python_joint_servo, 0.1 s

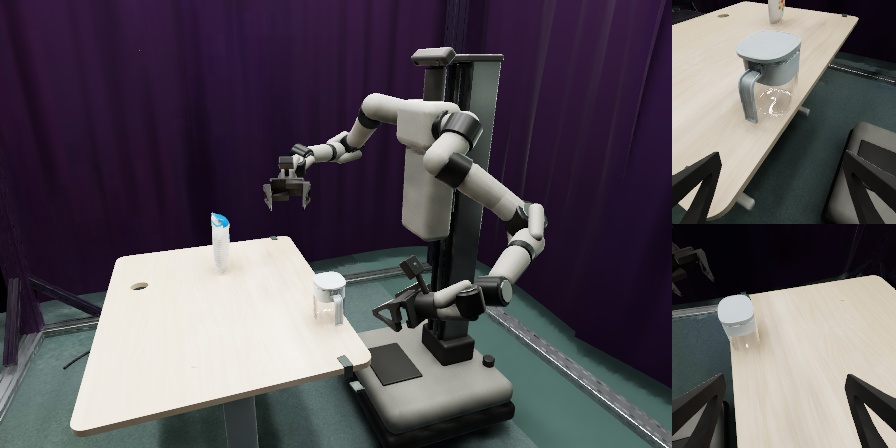R joints -11 56 -22 -132 32 25 -40, 474 -19 238, 23 88 -42, 97 -25 1, 89. L joints 46 44 47 -107 34 -11 -87, 327 360 100, 47 -81 -34, -86 -50 0, 89. Torso joints 473. Base. Camera 723 1138 614, -31 -89 -34, -95 33 0
right.servo_j([-0.184, 0.972, -0.381, -2.312, 0.567, 0.444, -0.700])
right.gripper.move(0.089)
left.servo_j([0.798, 0.761, 0.826, -1.876, 0.600, -0.191, -1.523])
left.gripper.move(0.089)
torso.move(0.473)
base.move(0.000, 0.000, 0.000)

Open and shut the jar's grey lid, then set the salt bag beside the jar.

base.move(0.008, 0.005, 0.000)
